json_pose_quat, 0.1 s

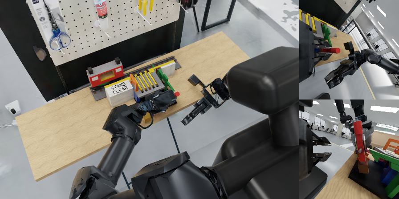R 338 -44 127, -21 94 -27, 39 -17 -91, 25. L 440 -28 184, 24 -86 -45, -88 0 -48, 14. Camera -75 335 1080, 50 -26 -83, -45 -89 0
{"right": {"position": [0.338, -0.044, 0.127], "rotation": [0.605, -0.763, -0.224, -0.039], "gripper": 0.025}, "left": {"position": [0.440, -0.028, 0.184], "rotation": [0.187, 0.507, -0.683, 0.492], "gripper": 0.014}}

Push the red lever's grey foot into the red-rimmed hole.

{"right": {"rotation": [0.605, -0.763, -0.223, -0.038], "gripper": 0.026}, "left": {"position": [0.442, -0.028, 0.180], "gripper": 0.000}}
